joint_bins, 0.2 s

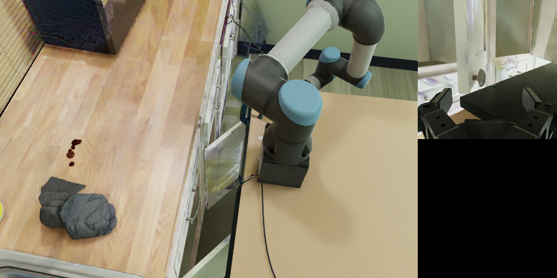R joints -301 -7 75 -70 -78 0, -9 -375 -249, 67 74 -3, -74 67 0, 85. Camera 136 656 959, 9 -55 -83, -99 -16 0

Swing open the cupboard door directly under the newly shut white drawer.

done
